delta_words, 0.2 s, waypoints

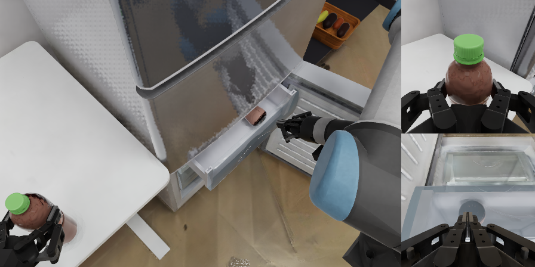R 255 939 520, -50 69 52, -72 0 -69, 1. L -291 599 151, 0 47 88, 100 0 0, 60. Camera 757, 0 89 46, 100 0 0

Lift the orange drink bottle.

R left 18 down 2 away 18 tipaway 3 tipleft 3 close 1 L right 16 up 16 near 1 tipright 1 close 40
